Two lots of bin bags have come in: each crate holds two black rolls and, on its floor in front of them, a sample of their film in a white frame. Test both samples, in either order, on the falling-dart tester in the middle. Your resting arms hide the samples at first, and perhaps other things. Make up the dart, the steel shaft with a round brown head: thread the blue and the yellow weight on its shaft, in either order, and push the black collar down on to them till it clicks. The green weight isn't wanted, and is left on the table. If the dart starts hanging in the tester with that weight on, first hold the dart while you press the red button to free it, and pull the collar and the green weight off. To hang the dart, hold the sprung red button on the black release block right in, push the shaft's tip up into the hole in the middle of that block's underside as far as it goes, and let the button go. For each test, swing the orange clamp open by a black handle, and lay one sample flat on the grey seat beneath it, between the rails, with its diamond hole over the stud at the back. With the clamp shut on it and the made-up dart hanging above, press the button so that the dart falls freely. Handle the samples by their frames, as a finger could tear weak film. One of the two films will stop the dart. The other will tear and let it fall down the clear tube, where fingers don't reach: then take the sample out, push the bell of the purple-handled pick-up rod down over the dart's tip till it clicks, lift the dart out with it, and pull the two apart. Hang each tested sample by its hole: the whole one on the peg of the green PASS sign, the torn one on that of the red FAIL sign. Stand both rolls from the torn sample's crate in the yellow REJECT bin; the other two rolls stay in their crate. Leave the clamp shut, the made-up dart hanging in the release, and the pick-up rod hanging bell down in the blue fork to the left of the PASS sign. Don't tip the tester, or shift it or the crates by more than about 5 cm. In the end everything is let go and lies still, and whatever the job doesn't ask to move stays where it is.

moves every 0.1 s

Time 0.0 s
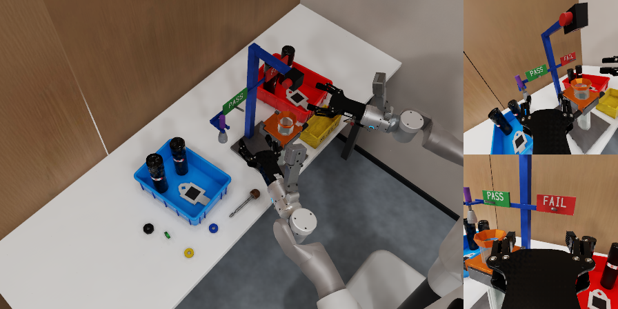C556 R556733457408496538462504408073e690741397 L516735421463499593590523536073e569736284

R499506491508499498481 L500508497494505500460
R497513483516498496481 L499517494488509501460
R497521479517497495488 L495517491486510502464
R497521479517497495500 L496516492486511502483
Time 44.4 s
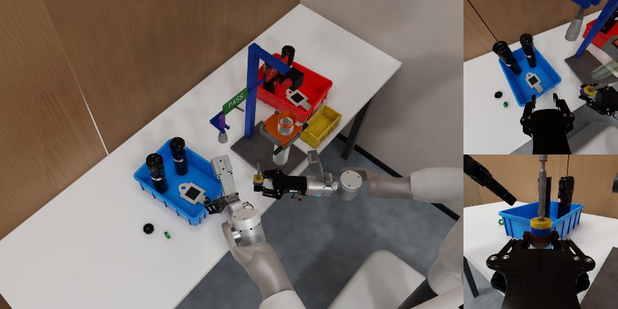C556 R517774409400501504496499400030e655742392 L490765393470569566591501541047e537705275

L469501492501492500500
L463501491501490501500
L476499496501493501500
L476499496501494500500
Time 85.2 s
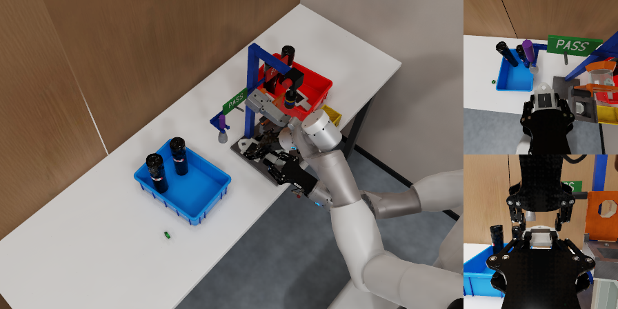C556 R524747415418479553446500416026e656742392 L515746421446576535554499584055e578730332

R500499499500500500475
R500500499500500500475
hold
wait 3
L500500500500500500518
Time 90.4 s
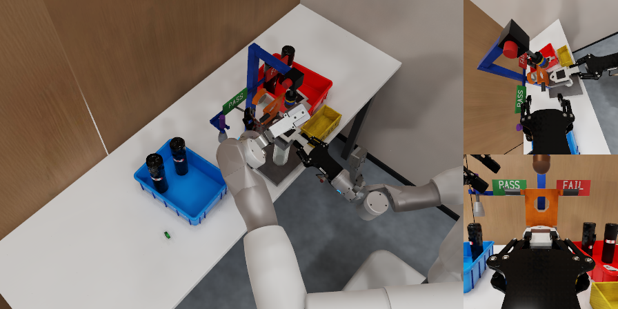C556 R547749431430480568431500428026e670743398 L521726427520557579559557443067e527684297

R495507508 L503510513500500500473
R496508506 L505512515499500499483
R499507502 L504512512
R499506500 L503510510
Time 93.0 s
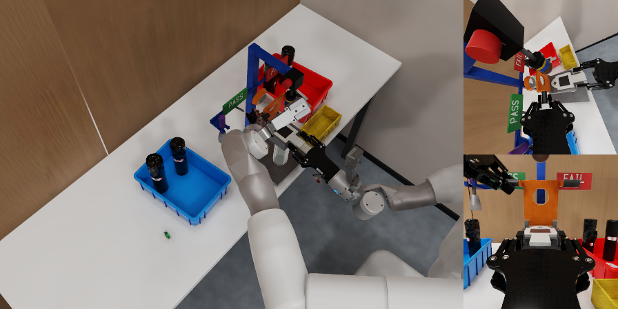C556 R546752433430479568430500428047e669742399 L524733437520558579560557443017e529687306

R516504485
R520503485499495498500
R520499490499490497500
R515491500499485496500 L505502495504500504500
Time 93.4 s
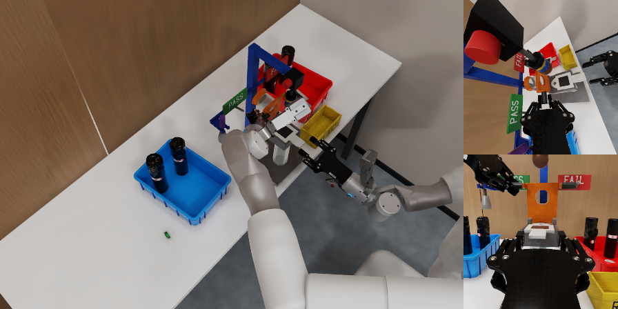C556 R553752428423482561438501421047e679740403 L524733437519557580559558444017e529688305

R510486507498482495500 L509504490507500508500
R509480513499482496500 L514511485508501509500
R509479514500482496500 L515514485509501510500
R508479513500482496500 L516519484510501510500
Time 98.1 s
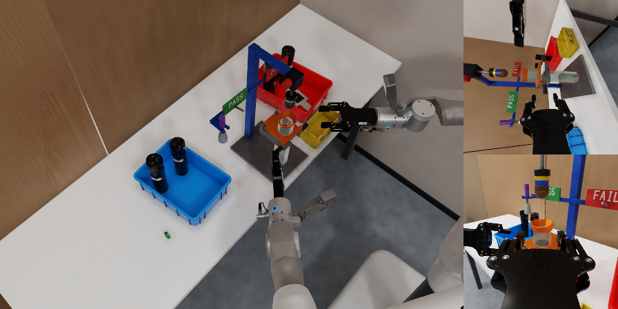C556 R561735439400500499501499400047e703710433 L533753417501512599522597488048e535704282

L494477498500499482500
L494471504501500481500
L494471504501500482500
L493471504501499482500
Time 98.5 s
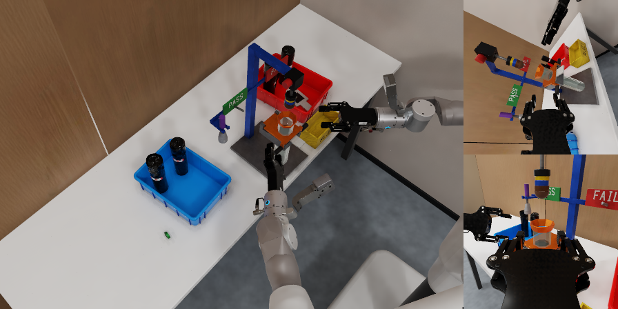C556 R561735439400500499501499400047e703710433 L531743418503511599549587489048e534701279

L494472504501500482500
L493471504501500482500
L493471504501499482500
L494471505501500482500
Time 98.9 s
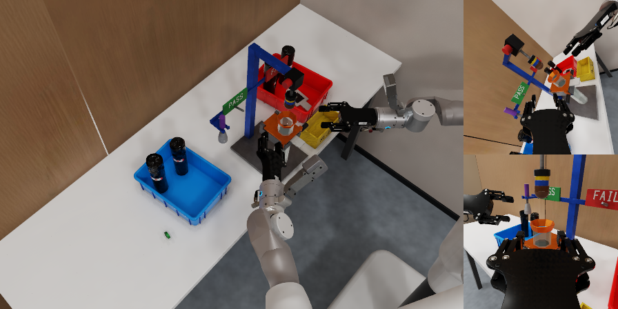C556 R561735439400500499501499400047e703710433 L528731420505509599571570490048e533698278

L494472505501500482500
L493471504502500482500
L494472504501500482500
L493472504501499482500
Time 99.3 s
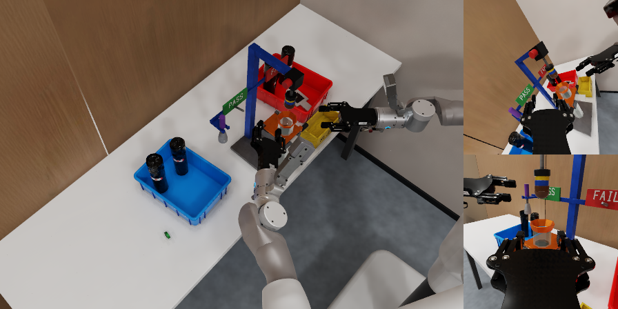C556 R561735439400500499501499400047e703710433 L526722421507506600586550491048e533697278

L494471504501499482500e501502499
L494472504501500482500e501502500
L495473504501500481500
L495474505501500481500
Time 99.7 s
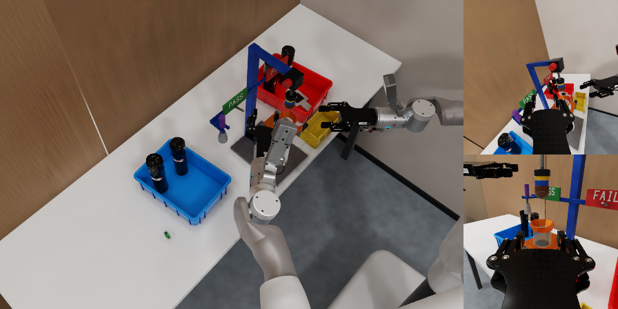C556 R561735439400500499501499400047e703710433 L522709423507503600598521493048e532696278

L495471505502500481500
L498474509501500485500
L502477514501500488500
L509482521501500493500
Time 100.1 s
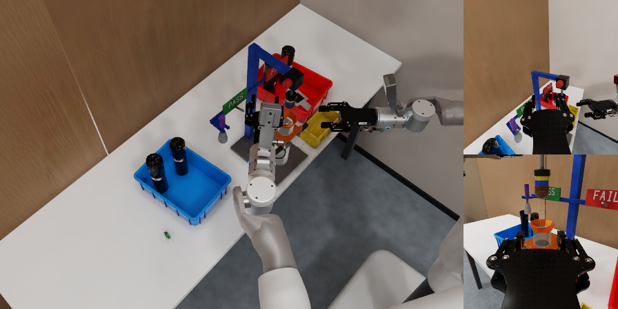C556 R561735439400500499501499400047e703710433 L522699427507500600600500493048e532696282

L513489525
L516494522
L515499516
L509502508
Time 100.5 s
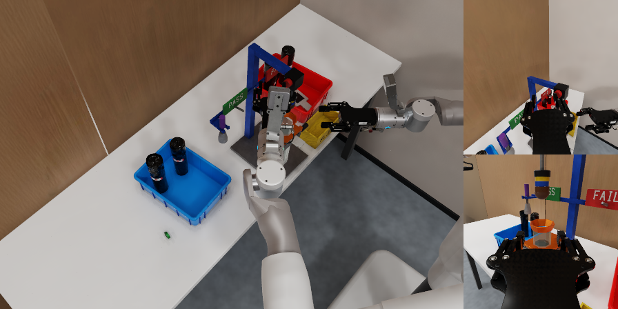C556 R561735439400500499501499400047e703710433 L526697435506499600600499494048e531698288

L506502504
L496502494
L488502486
L489513482
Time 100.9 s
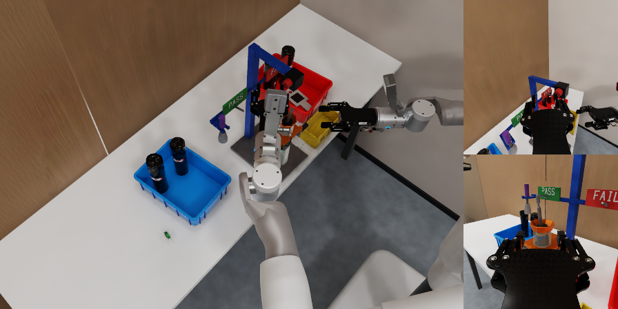C556 R561735439400500499501499400047e703710433 L524697432507499600600500493048e531697286

L495524482
L504535485
L509539488e508515490
L510538489e509515492
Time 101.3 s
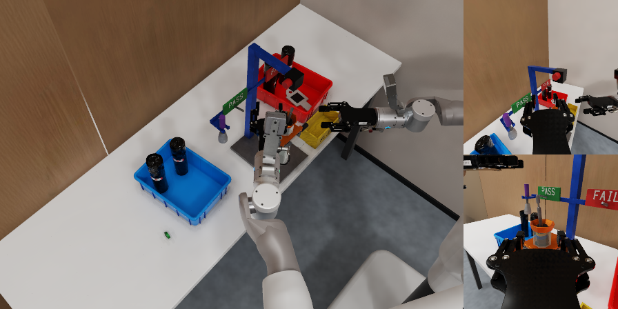C556 R561735439400500499501499400047e703710433 L525709426507499600600500493048e533700281

L509534490
L508529492
L506527492
L505523493
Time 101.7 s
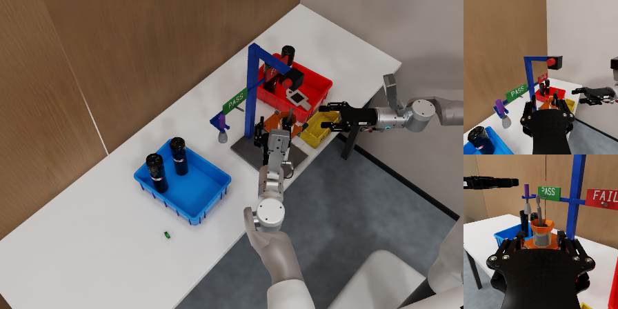C556 R561735439400500499501499400047e703710433 L528718423507499600600500493048e536704279

L504519495
L502514497
L502511497
L503510497
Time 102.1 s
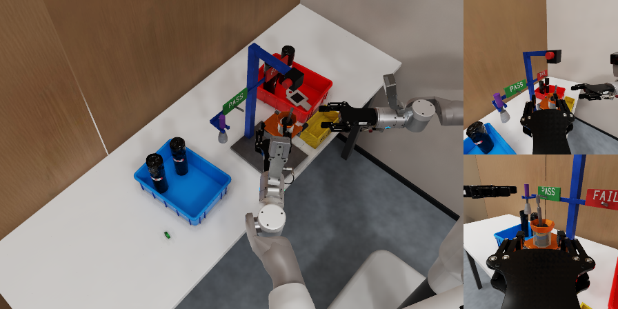C556 R561735439400500499501499400047e703710433 L529722422507499600600500493048e536705278

L504512497
L503512497
L503511497
L503511498
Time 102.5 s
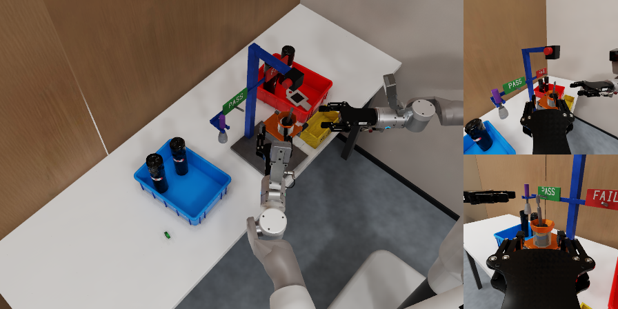C556 R561735439400500499501499400047e703710433 L529724421507499600600500493048e537705278

L502508499
L502506499
L502504499
L502504499
L501503500
L501503500
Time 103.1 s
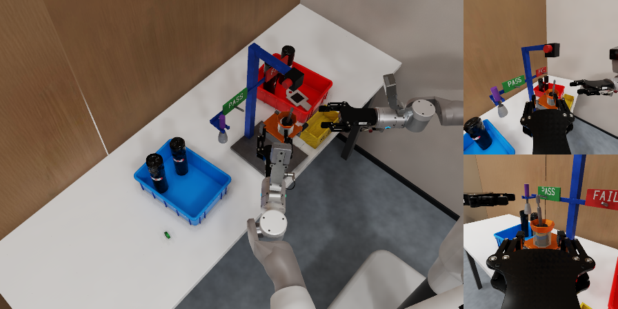C556 R561735439400500499501499400047e703710433 L530726421507499600600500493048e537706278

L501502500
L501502500
hold
hold
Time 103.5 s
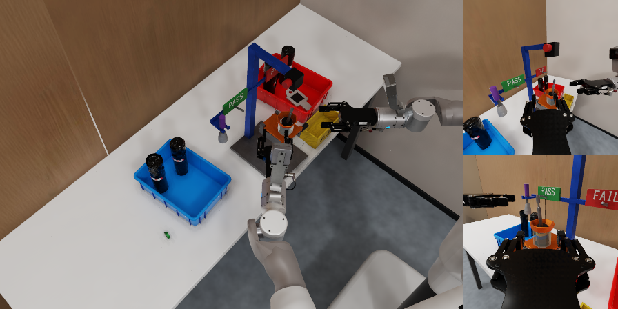C556 R561735439400500499501499400047e703710433 L530727421507500600600499493048e537706278

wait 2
R491500501500500500494
R482499502500500500494
R472499501
R467499501
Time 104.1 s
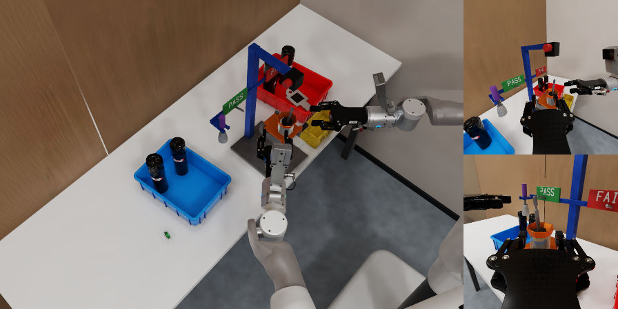C556 R553735440400500499501500400042e697714433 L530727421507500600600499493048e537706278

R469499500
R474498500
R479499500
R483499499
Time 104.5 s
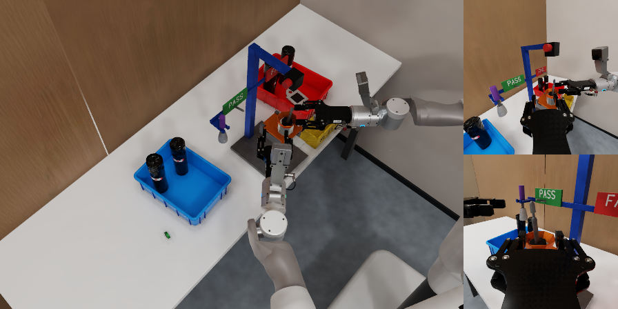C556 R543735440400500499501500400042e688718433 L530727421507500600600499493048e537706278

R489500499
R491501499
R491501499
R491500498
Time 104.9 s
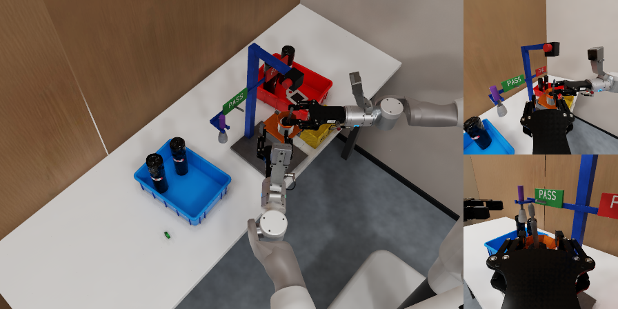C556 R539735440400499499501499400042e684720433 L530727421507500600600499493048e537706278

R492500499
R492501499
R492501499
R494501498
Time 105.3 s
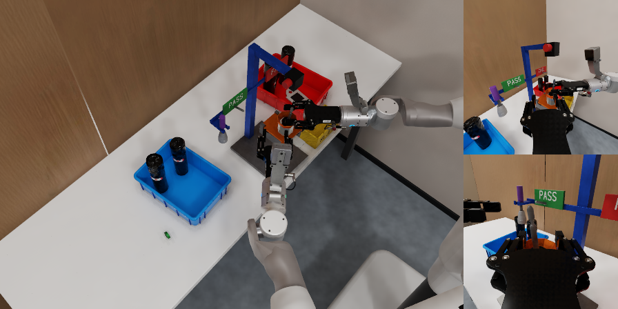C556 R536735440400499499501500400042e682720433 L530727421507500600600499493048e537706278

R497501499
R499501499
hold
hold
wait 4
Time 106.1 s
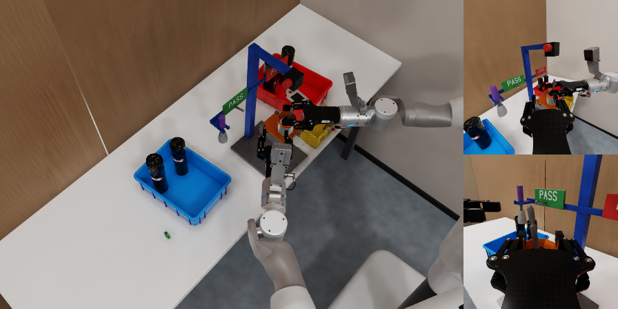C556 R536735440400500499501499400042e681721433 L530727421507500600600499493048e537706278

R499500499500500500460
R500500499500500500460
R500500500500500500472
R500500501500500500491
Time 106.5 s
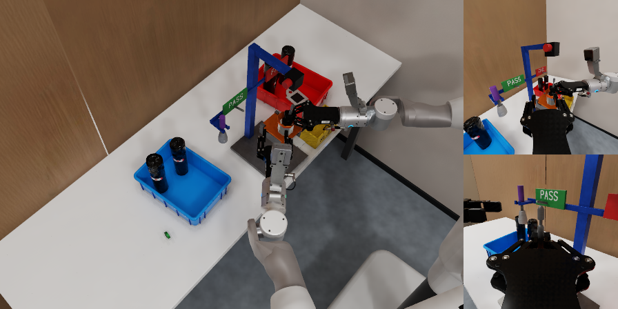C556 R536735440400500499501499400008e681721433 L530727421507500600600499493048e537706278

R500500501500500500493
R500500501500500500493
R500500501500500500493
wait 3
R498498500500500496493
R496495500500500493493
R496486500501500495493
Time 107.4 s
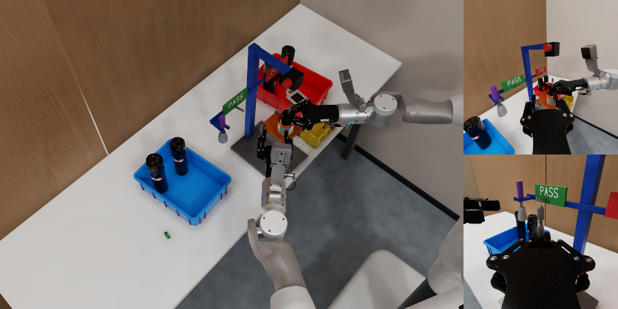C556 R535735440400507499501499400008e681719434 L530727421507500600600499493048e537706278

R497477500501500498493
R499470500
R500468499
R501468498
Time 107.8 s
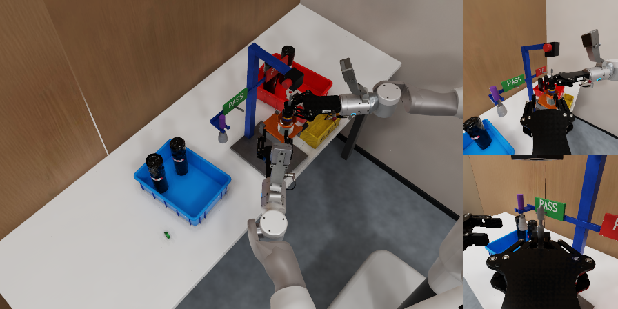C556 R535725440400509499501499400008e681716437 L530727421507500600600499493048e537706278

R502468497
R501479497
R500490498
R500498499
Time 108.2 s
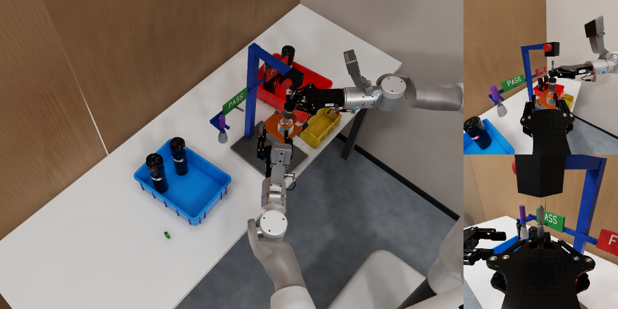C556 R535719439400508499501500400008e682714438 L530727421507500600600499493048e537706278

R500498499
R500498499
R500498499
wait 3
L497491501
L494483502
L490469504
L487462505
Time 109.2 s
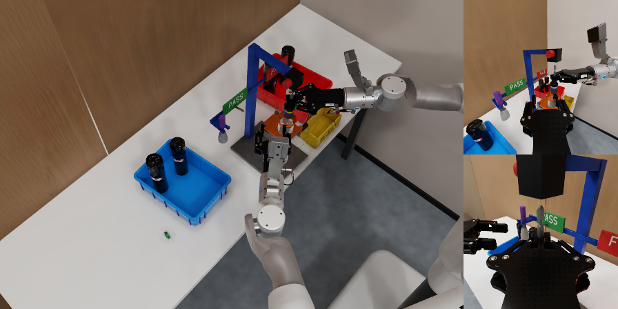C556 R535719439400508499501500400008e682714438 L528720422507501600600498493048e536704278

L488462505
L488462505
L488461505
L488462504
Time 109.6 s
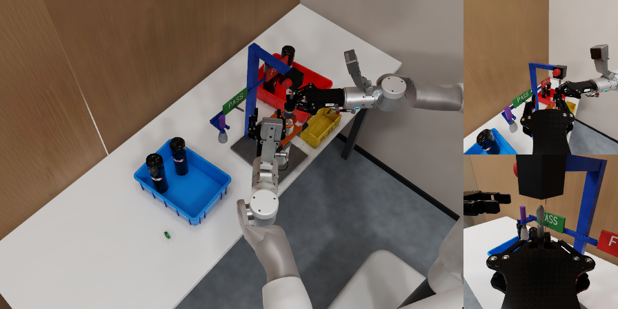C556 R535718439400508499501500400008e682714438 L523707424507500600600499493048e534700279

R499495500 L494467511
R497491500500500499493 L500470518
R498490500 L507477522
R499490500 L510484522
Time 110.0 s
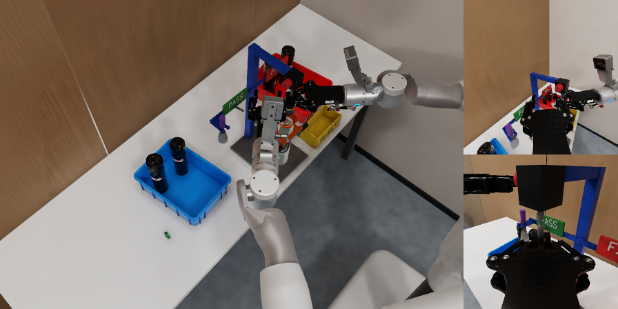C556 R534716439400508499501500400008e681714438 L524698430507500600600499493048e532698284

R500492500 L512492518
R500492500 L513496514
R500489500 L508498508e502506507
R499483500 L504498503e502505503
